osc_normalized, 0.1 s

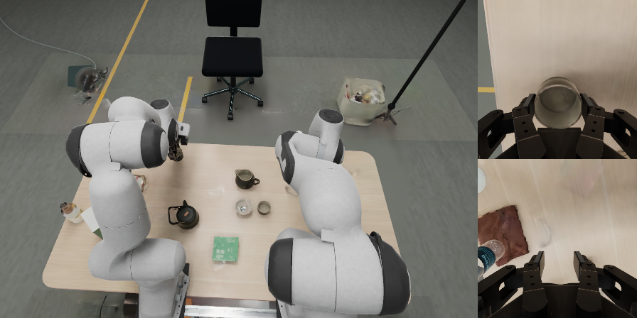R 338 -282 231, 0 0 -100, -95 32 0, 38. L 544 264 69, 2 -1 -100, -100 3 -2, 54. Camera -178 -17 1121, 55 -1 -84, 0 -100 1

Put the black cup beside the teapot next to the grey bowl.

[0.000, 0.000, 0.000, 0.000, 0.000, 0.000, 0.12, -0.065, -0.063, -0.002, -0.002, 0.003, 0.005, 0.67]
